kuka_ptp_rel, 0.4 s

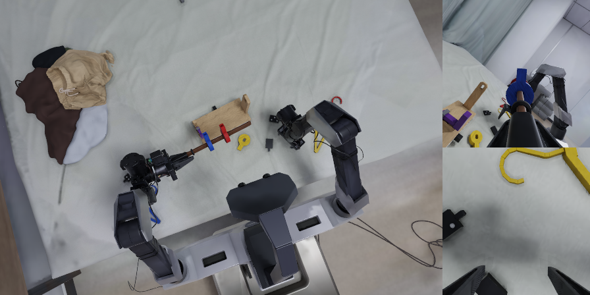R joints 13 119 -49 2 -1 81, 285 -254 47, -2 7 -100, -93 -38 -1, 69. L joints -5 103 -35 -55 -79 -9, 324 143 299, 8 -99 -8, -76 -11 64, 20. Camera 173 82 1302, 14 -5 -99, -34 -94 0

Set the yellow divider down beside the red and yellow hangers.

R: PTP_REL {A1 19.96, A2 3.21, A3 -8.31, A4 2.92, A5 -18.68, A6 -9.61}
R: GRIP(70.4)
L: GRIP(0.0)
